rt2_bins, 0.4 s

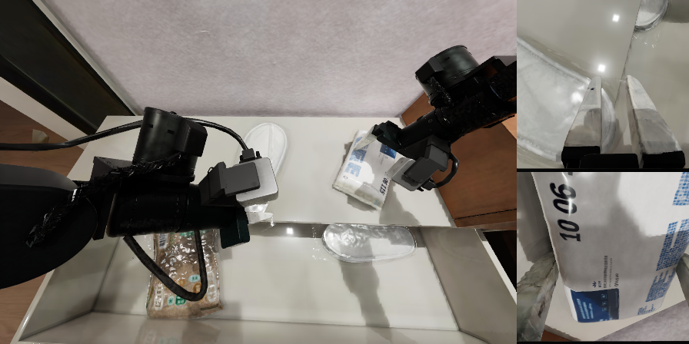R 488 -255 27, 12 15 -98, 55 81 19, 95. L 360 26 80, 13 -70 -70, -98 -19 1, 21. Camera 294 30 359, 45 1 -89, -2 -100 -3

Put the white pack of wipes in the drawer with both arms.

0 120 136 130 130 130 90 27 128 128 128 128 128 128 199
